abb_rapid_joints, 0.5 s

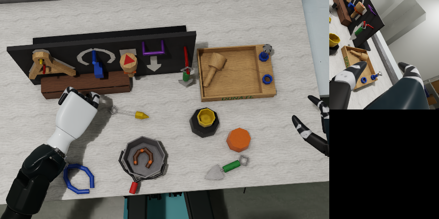R joints -6 -51 -4 -22 -15 4 -5, 443 -318 259, 76 63 -14, 48 -40 78, 57, tips -5 54 202, 1 123 199, -12 80 139, -35 88 135, -57 99 133. L joints -32 40 -20 -6 91 -24 -1, 539 212 130, 67 -3 -75, 54 -66 51, 34, tips -16 79 183, -7 166 173, 5 111 123, 28 117 119, 51 127 115. Camera 150 28 1231, 30 -2 -95, -6 -100 0
T_ROB_R: MoveAbsJ [-6.3,-51.4,-4.2,-22.1,-15.0,4.3,-4.9], vmax, fine, tool0;
T_ROB_R: g_MoveTo 57.0;
T_ROB_R: Set_thumb [-4.6,53.7,201.8];
T_ROB_R: Set_index [1.3,123.0,199.4];
T_ROB_R: Set_middle [-12.0,80.3,138.7];
T_ROB_R: Set_ring [-34.9,88.4,134.7];
T_ROB_R: Set_little [-57.2,99.3,133.5];
T_ROB_L: MoveAbsJ [-31.6,40.1,-20.1,-6.2,91.0,-24.1,-0.8], vmax, fine, tool0;
T_ROB_L: g_MoveTo 34.0;
T_ROB_L: Set_thumb [-16.2,79.0,182.9];
T_ROB_L: Set_index [-7.1,165.9,173.0];
T_ROB_L: Set_middle [4.9,110.9,123.2];
T_ROB_L: Set_ring [28.0,116.9,118.5];
T_ROB_L: Set_little [51.2,127.1,114.9];

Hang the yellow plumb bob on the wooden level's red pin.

T_ROB_R: g_MoveTo 61.8;
T_ROB_R: Set_thumb [-4.7,54.1,201.8];
T_ROB_R: Set_index [1.2,122.2,199.3];
T_ROB_L: MoveAbsJ [-43.5,30.1,-24.5,-7.8,57.4,-11.8,-43.7], vmax, fine, tool0;
T_ROB_L: g_MoveTo 47.5;
T_ROB_L: Set_thumb [-16.5,75.4,181.4];
T_ROB_L: Set_index [-7.2,168.4,173.0];
